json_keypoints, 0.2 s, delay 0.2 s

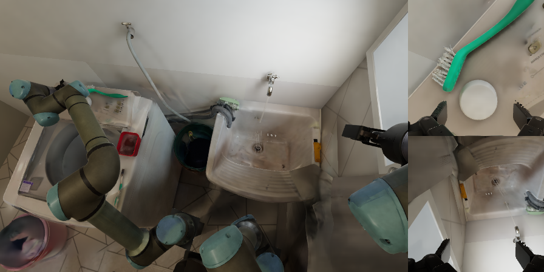R 387 -264 1038, 46 3 -89, -1 100 3, 87. L 413 894 644, 40 6 -91, -57 -77 -30, 87. Camera 98 -8 1525, 34 22 -92, 33 -94 -10
{"right": {"points": [331.5, -267.4, 1144.2, 387.4, -317.4, 1036.4, 386.5, -210.5, 1039.3]}, "left": {"points": [364.8, 887.4, 754.3, 382.3, 853.4, 628.6, 443.2, 935.5, 660.4]}}

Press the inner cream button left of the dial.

{"right": {"points": [331.5, -267.3, 1144.2, 387.4, -317.8, 1036.4, 386.5, -210.2, 1039.3]}, "left": {"points": [363.3, 888.1, 759.4, 381.8, 856.2, 634.0, 440.8, 935.1, 665.3]}}
